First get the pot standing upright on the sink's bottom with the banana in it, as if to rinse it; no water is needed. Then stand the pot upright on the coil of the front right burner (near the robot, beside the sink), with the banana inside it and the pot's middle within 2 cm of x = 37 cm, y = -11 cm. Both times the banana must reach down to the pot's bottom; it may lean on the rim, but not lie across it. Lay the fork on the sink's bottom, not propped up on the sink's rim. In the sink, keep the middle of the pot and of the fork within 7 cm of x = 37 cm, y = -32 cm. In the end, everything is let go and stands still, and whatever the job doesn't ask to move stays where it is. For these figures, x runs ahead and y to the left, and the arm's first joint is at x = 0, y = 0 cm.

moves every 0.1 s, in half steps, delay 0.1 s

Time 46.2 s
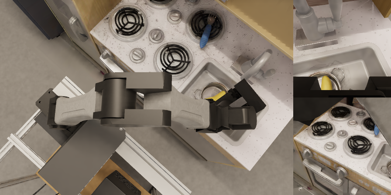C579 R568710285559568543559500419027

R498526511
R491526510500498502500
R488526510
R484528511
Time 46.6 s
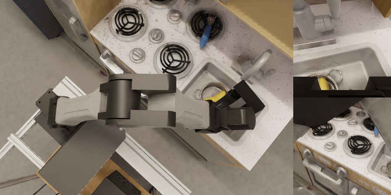C579 R569712285561566543559499419027

R481526509
R481526507501498506500
R481528505499498508500
R479528506500498510500
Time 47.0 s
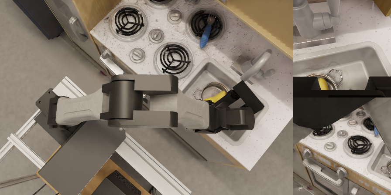C579 R569714285561566543559499419027

R479524506500500510500
R479524506500500510500
R479524506500500510500
R478524504500500510500
R478524504500500510500
R478524504500500510500
R478524504500500510500
R480524503499500508500
R486508502
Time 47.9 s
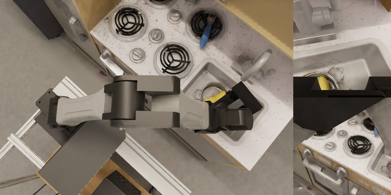C579 R568717285559568544559500419027

R494494501
R500488500
R502488498
R506486497
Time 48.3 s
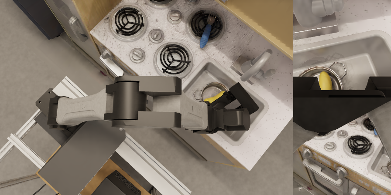C579 R566719285558569544559502419027

R508484499
R508484499
R508484499
R508484499
R506484499
R506484499
R506488499
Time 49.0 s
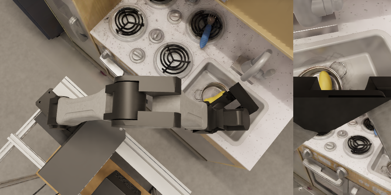C579 R566719285558569543559502419027

R504492501
hold
hold
hold
R502500500500500500473
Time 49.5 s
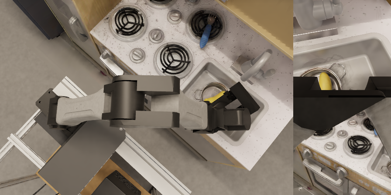C579 R566717285559569543559501419027

R502500500500500500473
R502500500500500500487
R502500500500500500494
R502500500500500500494
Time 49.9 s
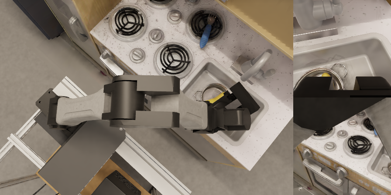C579 R566717285559569543558501419006

R502500500500500500494
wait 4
R506466499
R510434498499500496494
R498400500500500502494
R492372501501498506494
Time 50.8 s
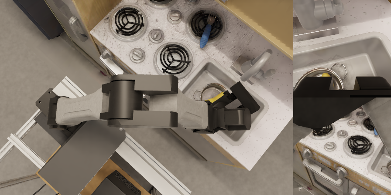C579 R565715285557570543558502419006

R496356511502496498494
R497354519501494492494
R470402537501490496494
R446448556502486502494
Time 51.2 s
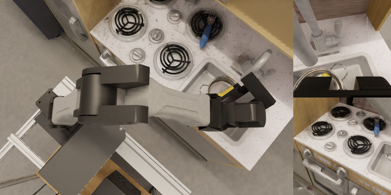C579 R566692285560567543559499419006

R428482567501484506494
R412508569502484510494
R412514565502486510494
R419506562501486508494
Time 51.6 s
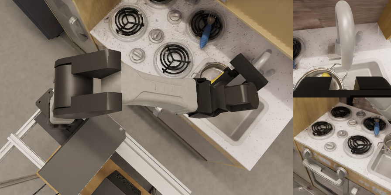C579 R557686295557567548565499424006

R448498543500492502494
R453492544502492500494
R445494546502492500494
R438498553502490502494
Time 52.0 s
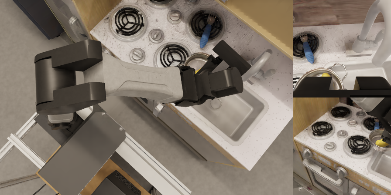C579 R547685302552569551570500428006

R443492560504488497494
R455490558503490493494
R465490546505492493494
R476498538505494491494
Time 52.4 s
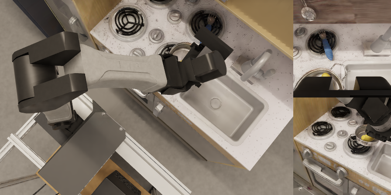C579 R537685311547569554575501434006

R483502531505496491494
R486508527505496493494
R492504524505496493494
R498504514503498495494
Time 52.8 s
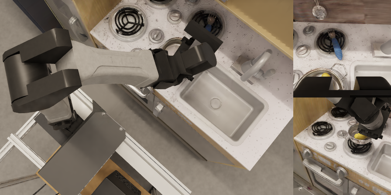C579 R533686315545569556578500437006

R500506510
R499512508
R495516507502500500494
R495518507
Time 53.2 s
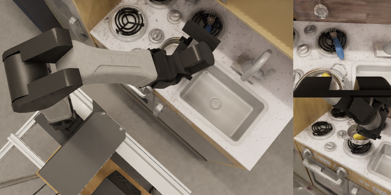C579 R532687316545569556578500437006

R497518507
R497518507
R497516507
R501512508
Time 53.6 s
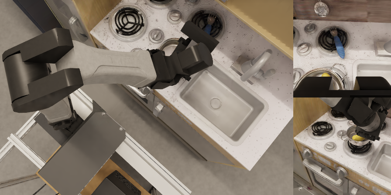C579 R531688315545569556578500437006

R501512508
R501512508
R501512508
R499512506
R499512504
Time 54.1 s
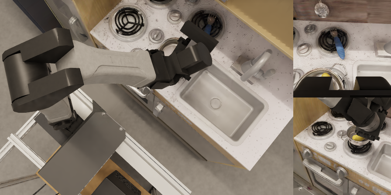C579 R531688316546568557578500437006

R498510502
R498510500
R498508500
R498506500
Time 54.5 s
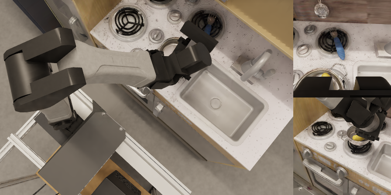C579 R532689316546568557578500437006

hold
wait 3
R496510501
R496518501
R494522501
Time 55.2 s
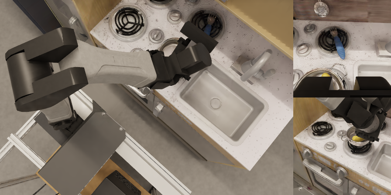C579 R531690316546568557578500437006

R496522501
R500518502
R507512503
R504512501
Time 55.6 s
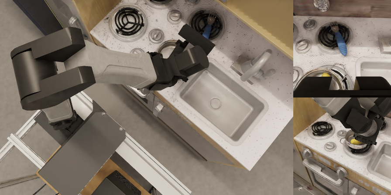C579 R530694316545569557578501437006

R500512500
R498508498
R500504500
hold
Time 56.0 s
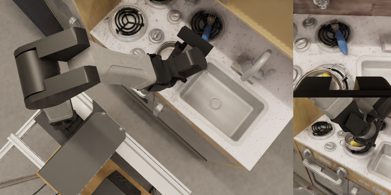C579 R530696316545569557578501437006

hold
hold
hold
R500500500500500500515
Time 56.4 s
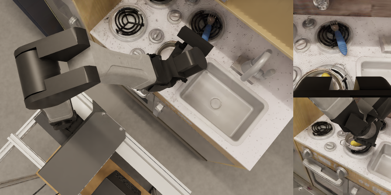C579 R530695316545568557578500437006

R500500498500500502515
R500502498500500502514
hold
hold
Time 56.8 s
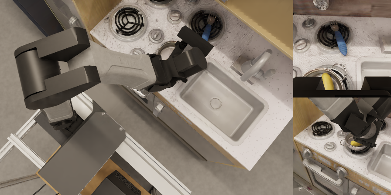C579 R530695316546568557578500437020

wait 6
R509462505501500496500
R519426507503500491500
R515394508503500491500
R512368508505500491500
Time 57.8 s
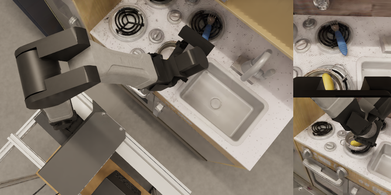C579 R531694317545569557578501438020

R529364530515492481500
R543378552524486474500
R545430561524482476500
R545466565525480478500
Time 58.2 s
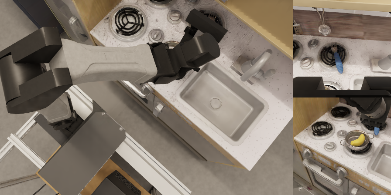C579 R537676321549559563580498440020

R550496569525480478500
R552508568525480480500
R551510564525484480500
R553504564525484478500
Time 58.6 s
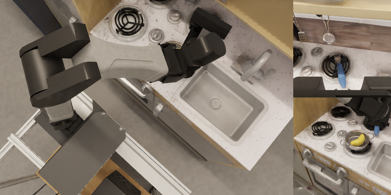C579 R542681329545551573585500447020

R551504560521488480500
R545504553515492483500
R537498542512494486500
R529496538510496488500
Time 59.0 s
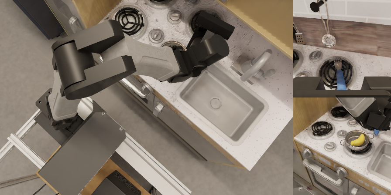C579 R547688336543545579587502451020

R526494534506498489500
R521496531505498491500
R519496527505498491500
R518494521503500491500
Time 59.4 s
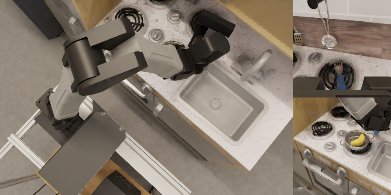C579 R548691340542543580588503453020

R515494518503500493500
R515494518501502494500
R515496518501502494500
R513500516
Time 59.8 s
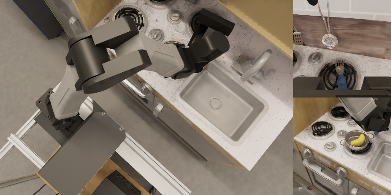C579 R548693341540543581589503454020

R516496512501502494500
R518492509501502494500
R519488507501504492500
R517486507501504492500
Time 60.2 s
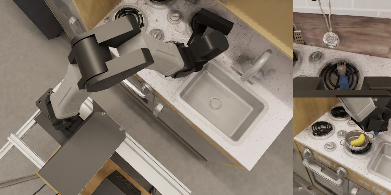C579 R548694342540543581589504454020

R515488506501504492500
R515488506501504494500
R515488506501502494500
R513490504
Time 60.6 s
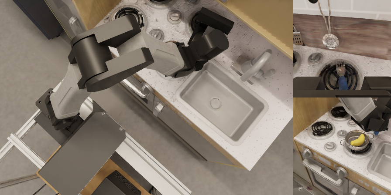C579 R549694343541543581589503454020

R508496501
hold
R498504498
R498504498
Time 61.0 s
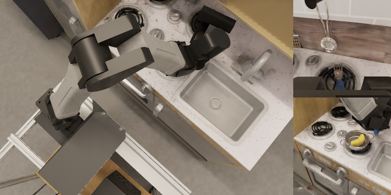C579 R550692343542541581588501453020

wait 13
R498510511500500500517
R499516518500500500517
R500520524500500500507
R506512525
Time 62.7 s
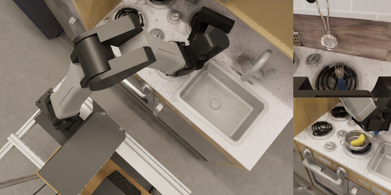C579 R549695344541543581589502454038

R516500522501502494500
R523492518503504491500
R525490514505504491500
R520498513503504493500
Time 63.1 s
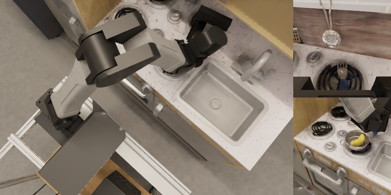C579 R549699347540544581589502455036

R516502512503504495500
R514500510
R509500507
R507500505
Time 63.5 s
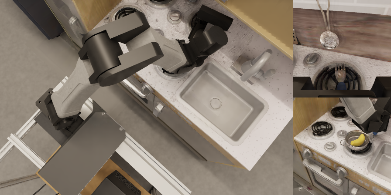C579 R551699347541542581589501454036

R505500505
R505500505
R505500505
R505500505
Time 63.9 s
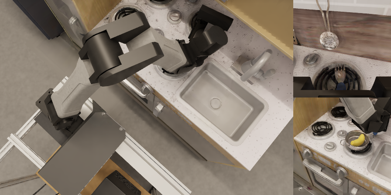C579 R551699348541542581589501454036

R503500504
hold
hold
hold
